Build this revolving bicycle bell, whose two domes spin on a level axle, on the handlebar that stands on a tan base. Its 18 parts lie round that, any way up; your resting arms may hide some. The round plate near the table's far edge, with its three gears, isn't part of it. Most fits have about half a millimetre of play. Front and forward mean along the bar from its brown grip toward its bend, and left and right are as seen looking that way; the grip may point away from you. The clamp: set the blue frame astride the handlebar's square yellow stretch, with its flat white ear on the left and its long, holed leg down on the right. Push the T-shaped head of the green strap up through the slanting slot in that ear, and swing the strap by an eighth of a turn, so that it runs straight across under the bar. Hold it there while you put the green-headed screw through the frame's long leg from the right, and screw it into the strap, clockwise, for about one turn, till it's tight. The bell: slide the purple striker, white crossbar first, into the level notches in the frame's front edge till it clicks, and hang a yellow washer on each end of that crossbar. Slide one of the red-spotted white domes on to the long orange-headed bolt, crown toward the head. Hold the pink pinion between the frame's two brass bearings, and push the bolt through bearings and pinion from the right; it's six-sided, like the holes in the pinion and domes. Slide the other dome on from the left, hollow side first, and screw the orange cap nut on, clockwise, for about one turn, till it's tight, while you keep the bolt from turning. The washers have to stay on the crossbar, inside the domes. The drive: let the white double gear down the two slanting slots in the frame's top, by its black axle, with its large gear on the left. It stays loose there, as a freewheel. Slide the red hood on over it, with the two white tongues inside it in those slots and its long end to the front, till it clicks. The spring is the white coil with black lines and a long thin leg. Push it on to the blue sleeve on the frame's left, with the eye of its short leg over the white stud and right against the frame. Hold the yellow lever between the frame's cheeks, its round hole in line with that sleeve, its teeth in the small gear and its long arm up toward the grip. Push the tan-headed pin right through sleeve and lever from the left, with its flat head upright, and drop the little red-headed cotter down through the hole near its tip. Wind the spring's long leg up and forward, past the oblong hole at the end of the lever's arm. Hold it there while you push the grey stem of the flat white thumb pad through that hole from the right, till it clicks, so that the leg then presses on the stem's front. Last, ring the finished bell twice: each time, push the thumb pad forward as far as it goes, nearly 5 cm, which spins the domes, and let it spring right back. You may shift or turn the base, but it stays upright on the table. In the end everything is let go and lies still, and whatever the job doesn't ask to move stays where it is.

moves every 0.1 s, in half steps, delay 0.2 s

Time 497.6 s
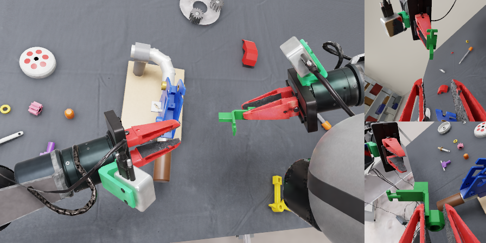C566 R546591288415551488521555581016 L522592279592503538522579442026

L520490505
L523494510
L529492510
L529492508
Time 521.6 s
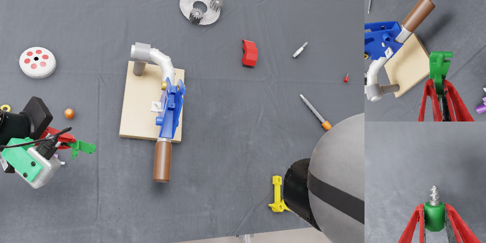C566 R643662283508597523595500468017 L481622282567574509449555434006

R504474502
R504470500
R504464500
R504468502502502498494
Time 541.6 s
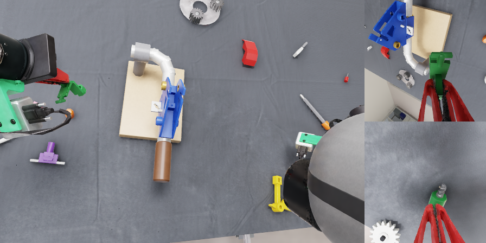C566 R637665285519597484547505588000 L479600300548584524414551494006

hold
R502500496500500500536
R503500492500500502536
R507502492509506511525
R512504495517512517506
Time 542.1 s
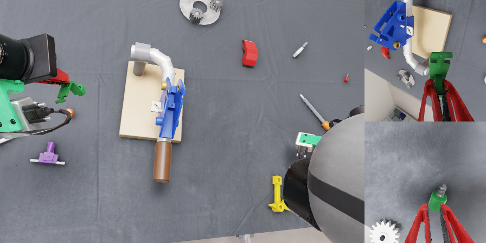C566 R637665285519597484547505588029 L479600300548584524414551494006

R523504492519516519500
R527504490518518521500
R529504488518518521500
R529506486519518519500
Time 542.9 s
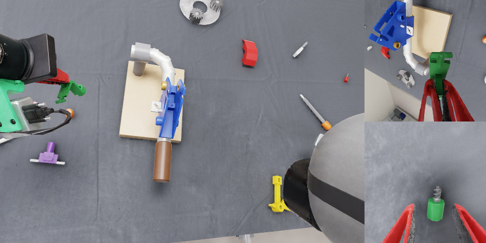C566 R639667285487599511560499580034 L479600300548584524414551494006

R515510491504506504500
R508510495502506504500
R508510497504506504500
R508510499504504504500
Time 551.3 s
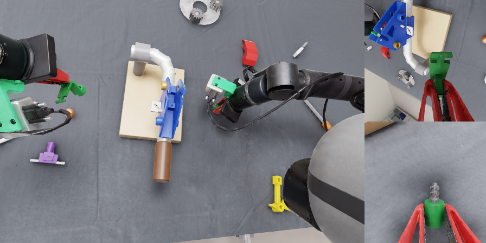C566 R561668322475596512542499591017 L479600300548584524414551494006

R486498499
R494500502
R496500502
R496500502
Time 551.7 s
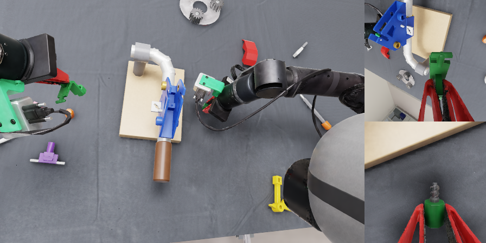C566 R558667322475596512541499591017 L479600300548584524414551494006

R496500502
R496500500
hold
hold
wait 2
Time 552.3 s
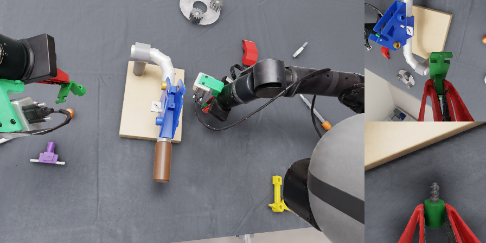C566 R557668322475596512541499591017 L479600300548584524414551494006

R500504500
R500510500
R498512498
R498510496502498502490
R498510496
R500512496
R502512498
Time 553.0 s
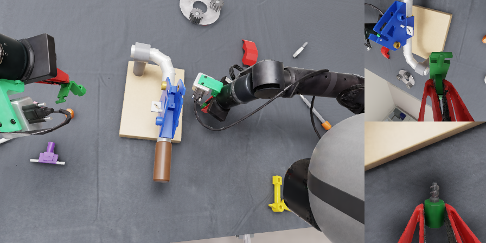C566 R557669323474596513541499591017 L479600300548584524414551494006

R502510498
R502510498
R500510498
R500508500
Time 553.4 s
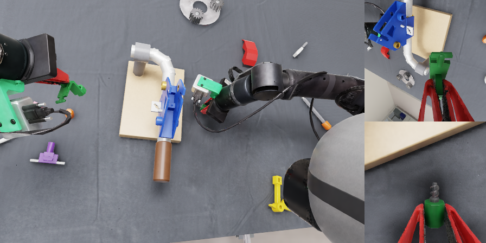C566 R557670322474596513541499591017 L479600300548584524414551494006

R500508500
R500508498
R498508498
R498508498
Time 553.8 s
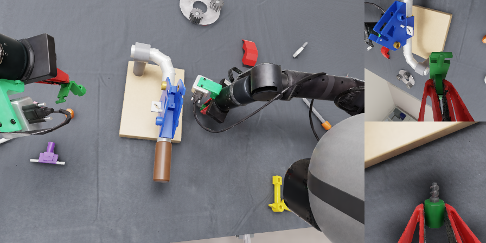C566 R557671322474596513541499591017 L479600300548584524414551494006

R498508498
R498508498
R498508498
R498508498
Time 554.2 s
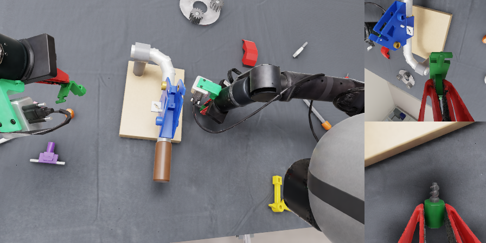C566 R557672322474596513541499591017 L479600300548584524414551494006

R498506498
R500506498
R498504498
R498504498
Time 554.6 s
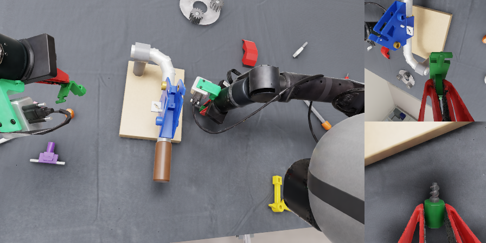C566 R557673322474596513541499591017 L479600300548584524414551494006

R500504498
R500504498
R500504498
R500504496
R500504496
R500504498
R500504498
R500502498
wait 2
R500500500500500500519
R500498504500500500519
R500498504500500500515
R497490508
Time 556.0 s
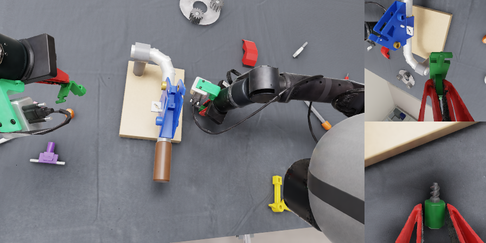C566 R557674322474596512540499591033 L479600300548584524414551494006

R502478506
R506468502
R508466503
R511462509
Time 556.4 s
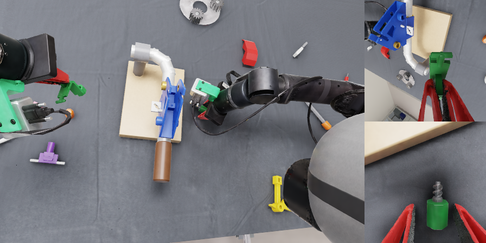C566 R556673321473596512540499592035 L479600300548584524414551494006

R513460509
R509464509
R509464509
R512462507
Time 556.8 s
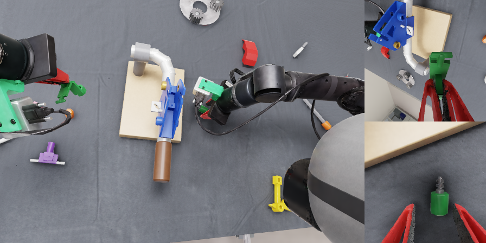C566 R557668321473596512539499592035 L479600300548584524414551494006

R509466509
R507476511
R505484508
R506486506
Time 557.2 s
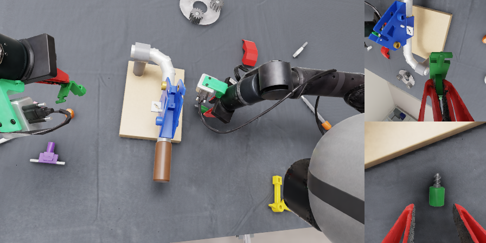C566 R558665321473596513540499592035 L479600300548584524414551494006

R506488506
R504490506
R502494502
hold
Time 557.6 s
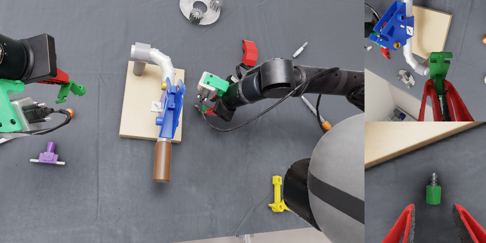C566 R559663321474596513540499592035 L479600300548584524414551494006

hold
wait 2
R504500496505502514500
R508500495512502529500
R523504494513502535500
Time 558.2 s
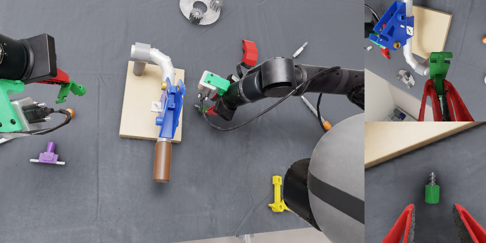C566 R557662321470594515540499592035 L479600300548584524414551494006

R531508492514502533500
R533506492514504533500
R531506490514504533500
R531508490512502533500
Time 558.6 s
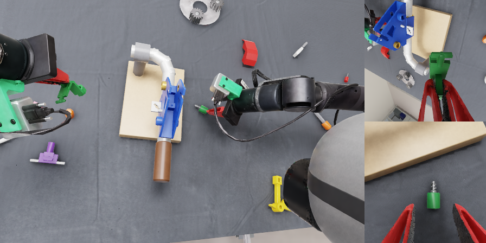C566 R559660321446581525540499592035 L479600300548584524414551494006

R529508490512502531500
R525510494507504517500
R521514492505502514500
R510506495508500521500
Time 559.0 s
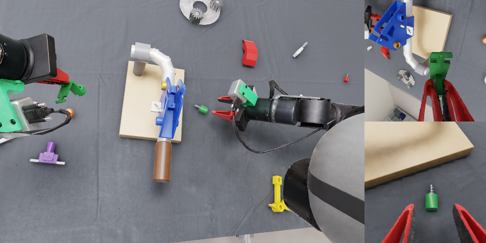C566 R563661320432566532542500591035 L479600300548584524414551494006

R516512495508502521500
R516518497505502510500
R510520497
R500514500502500502500
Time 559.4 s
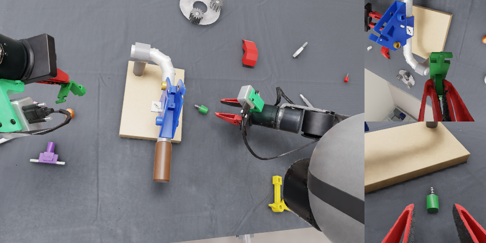C566 R564660319424554535542500591035 L479600300548584524414551494006

R496512502
R496512498
R496510498500498502500
R494508498502498504500
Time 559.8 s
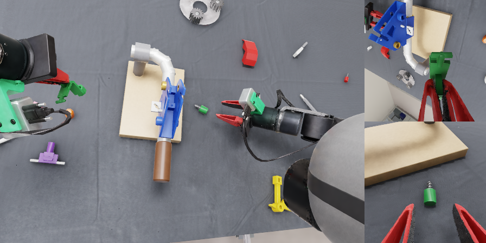C566 R565662319424554536542500591035 L479600300548584524414551494006

R494508500
R492508497
R490508497
R490508497502498504500
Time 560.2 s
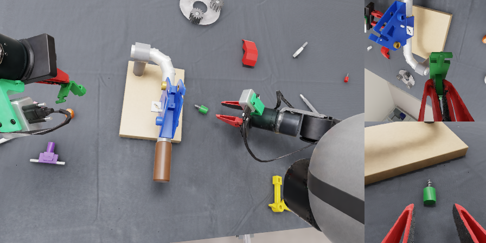C566 R565663319423553536542500591035 L479600300548584524414551494006

R490508497
R492510497
R492508497
R490506497
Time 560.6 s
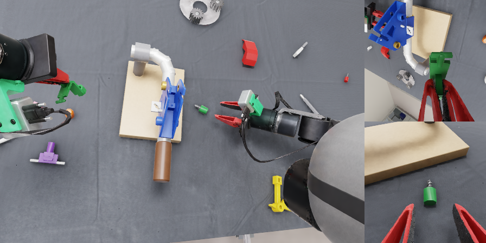C566 R564664320422551536542500591035 L479600300548584524414551494006

R492506497502500502500
R492506497
R494506498
R494504498
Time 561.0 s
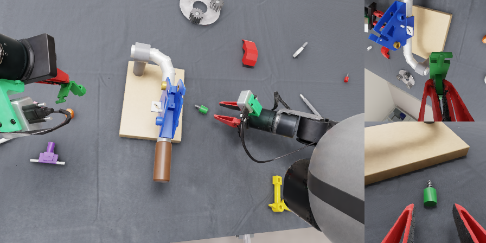C566 R564665320422551537543500590035 L479600300548584524414551494006

R494502498
R492502497
R494502498
hold
hold
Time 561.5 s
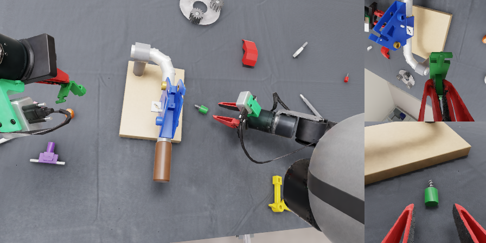C566 R563665319422550537542500591035 L479600300548584524414551494006

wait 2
R496506504
R492514505498500500500
R488516505
R486514503
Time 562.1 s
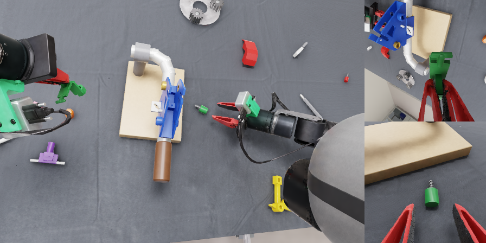C566 R563667320422550537542500591035 L479600300548584524414551494006

R486512501
R488510501498498500500
R490510501
R490508503
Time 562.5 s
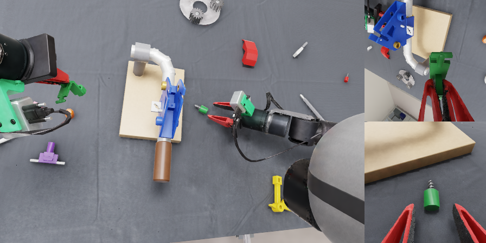C566 R561669321422551536542501591035 L479600300548584524414551494006

R490506503
R490506501
R492506501
R494506502
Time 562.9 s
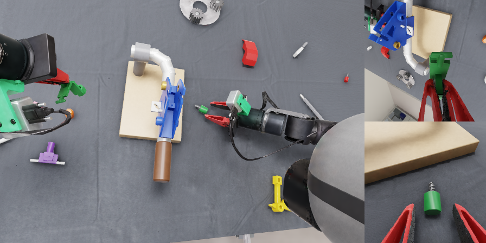C566 R559670322422551536542501591035 L479600300548584524414551494006

R494504502
R494504502
R494502502
R494502502
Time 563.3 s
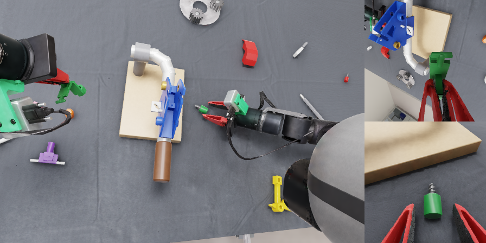C566 R558671322422551536542501591035 L479600300548584524414551494006

R494502500
R496502502
R496504502
R496504502
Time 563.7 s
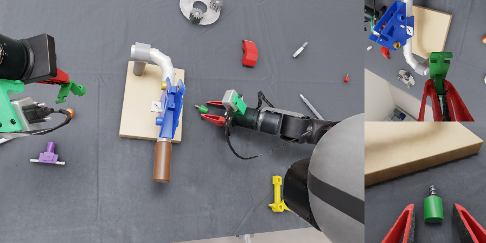C566 R557672322421551535542501591035 L479600300548584524414551494006

R494504500
R494502502
R494502502
R496502502
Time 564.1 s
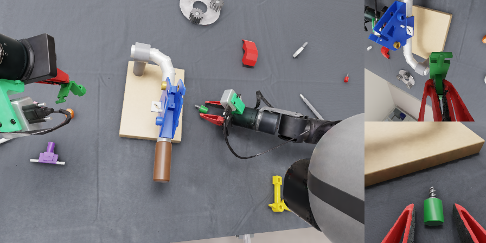C566 R556672323422551535542501591035 L479600300548584524414551494006

R496502502
hold
hold
hold
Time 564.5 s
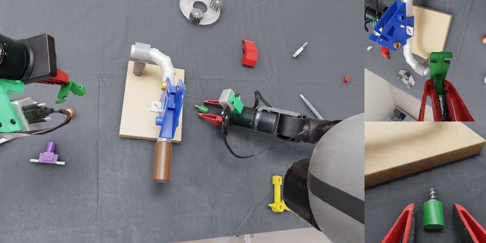C566 R556673323422551536542501591035 L479600300548584524414551494006

hold
hold
R500500500500500500464
R500500500500500500464
R500500500500500500479
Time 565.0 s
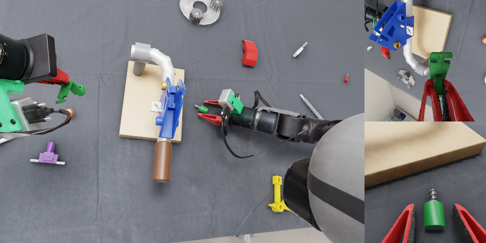C566 R556673323422551535542501591021 L479600300548584524414551494006

R500500500500500500483
R500500500500500500483
R500500500500500500483
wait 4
R490492493506494496490
R470472476527482492490
R443446454547468489490
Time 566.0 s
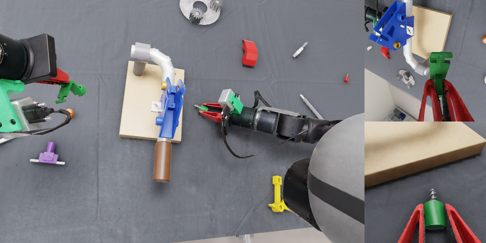C566 R555673323422551535540498592017 L479600300548584524414551494006

R422420438563458491490
R425410436567460491490
R438416445559468494490
R461438463536480499490
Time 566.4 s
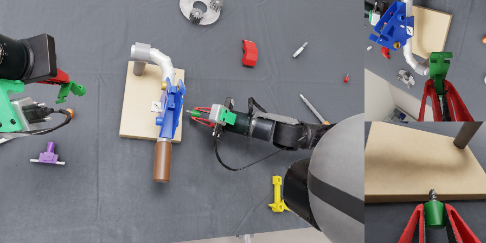C566 R544661313418545535514457589017 L479600300548584524414551494006

R483470485516492499490
R496490498
R500494502
R498494500
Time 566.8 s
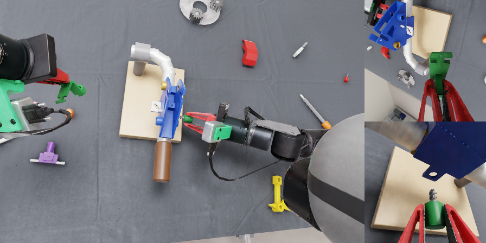C566 R539654309415541534506444583017 L479600300548584524414551494006

R498494500
R498494500
R498496500
hold
hold
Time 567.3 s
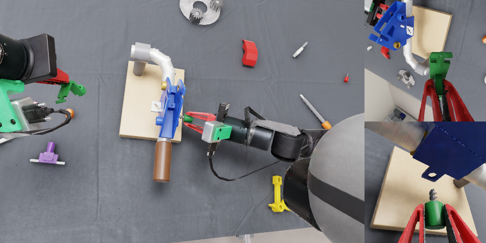C566 R539653309415540534506443582017 L479600300548584524414551494006

hold
L508508501498490500495
L514518501496478498495
L520522497496480498495
L520524497496480498495
L520524499496476496495
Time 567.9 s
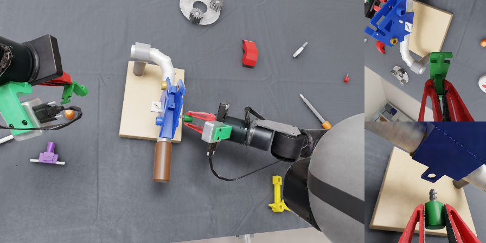C566 R539653309415540534506443582017 L480603301546585527417552481006

L516522499496480496495
L516522499496482496495
L518522499496476494495
L518520497496480494495
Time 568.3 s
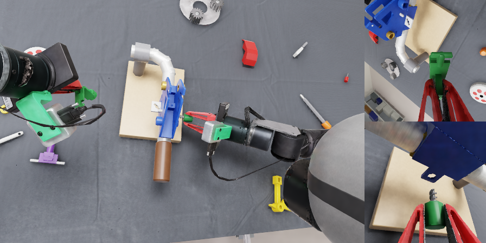C566 R539653309415540534506443582017 L483607301543584532423553465006

L518522497496482494495
L518524501497478492495
L518522497498482494495
L518522497499482492495
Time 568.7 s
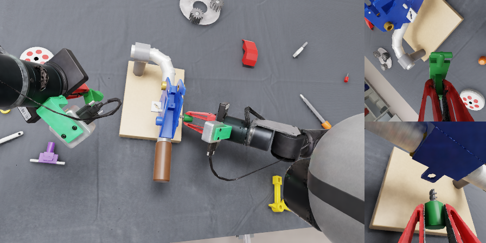C566 R539653309415540534506443582017 L486612301542583537434555450006

L520522497497478490495
L516520497497482490495
L518522497497484490495
L518524499497478488495
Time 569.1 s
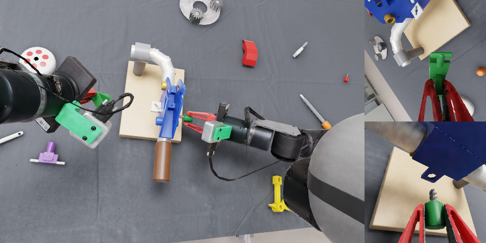C566 R539653309415540534506443582017 L489616301541581541446558439006

L520522495499484490495
L520522495497484488495
L520522497495480484495
L518520497497484488495
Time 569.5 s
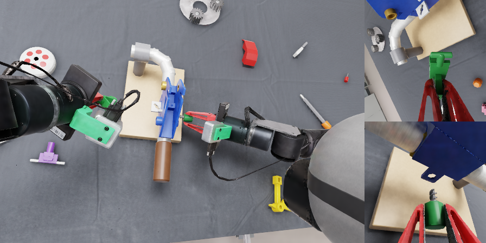C566 R539653309415540534506443582017 L491620302540579546462560430006

L518520495497484488495
L520522497497482484495
L518522497497486486495
L518522495495486486495
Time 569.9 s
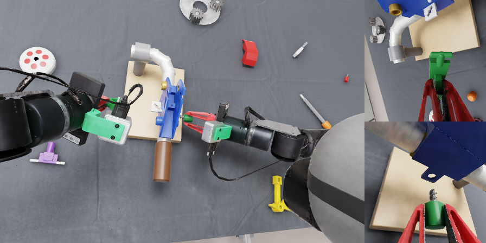C566 R539653309415540534506443582017 L494624302541576550479561424006

L520522497495482482495
L520520495497486484495
L518522495495486484495
L518524499494484479495
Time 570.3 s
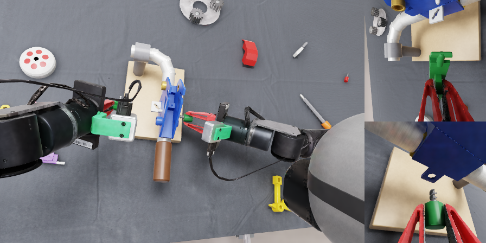C566 R539653309415540534506443582017 L497629302543573553496560420006

L516522501495486484495
L514522501495486484495
L516522499495484480495
L516522499495488482495
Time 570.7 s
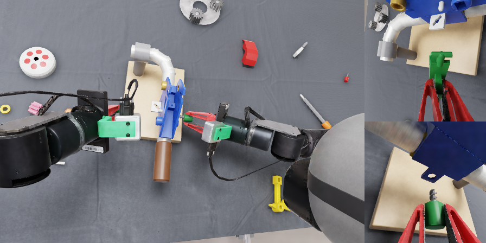C566 R539653309415540534506443582017 L500632302546569555513556418006

L516524497493488483495
L518522501492486479495
L518520499493490481495
L516522499493488481495
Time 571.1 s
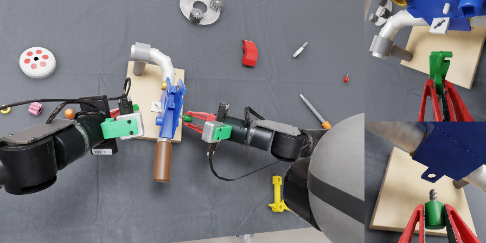C566 R539653309415540534506443582017 L503637302550566557530549418006

L518524499494486477495
L516522497493490481495
L516522497491492481495
L516520501492490477495
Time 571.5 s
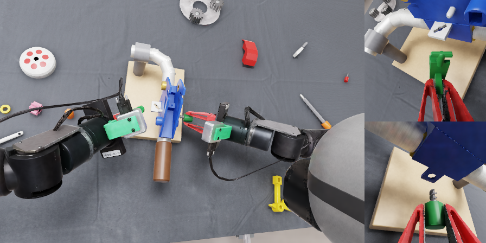C566 R539653309415540534506443582017 L505641302553562558543539419006

L514520499493490481495
L514520499493492483495
L516518499493494481495
L514518499493494483495
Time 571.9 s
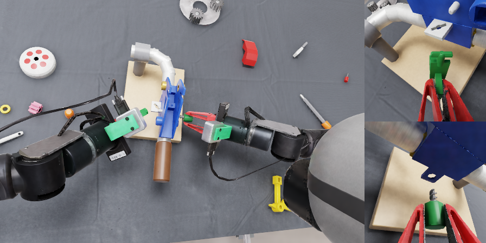C566 R539653309415540534506443582017 L508645302557557559555527421006

L512514499495494488495
L512512501495496488495
L514510501495496488495
L512510501495496488495
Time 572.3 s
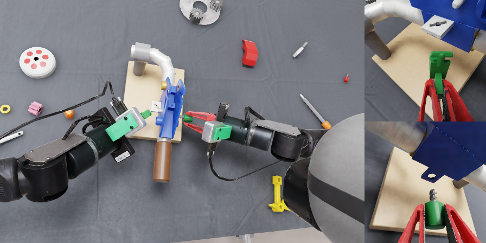C566 R539653309415540534506443582017 L510648302560554559561517422006

L512510499495498490495
L510510501497498492495
L510506501497496492495
L510504501498498494495
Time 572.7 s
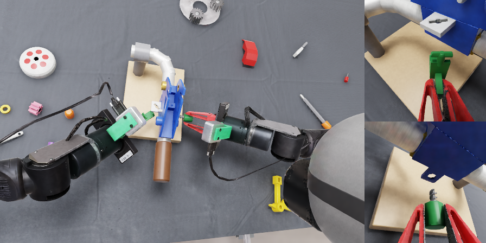C566 R539653309415540534506443582017 L512650303562552559564509424006

L510502503500500496495
L508500505500500496495
L510500503
L510500503500500496495
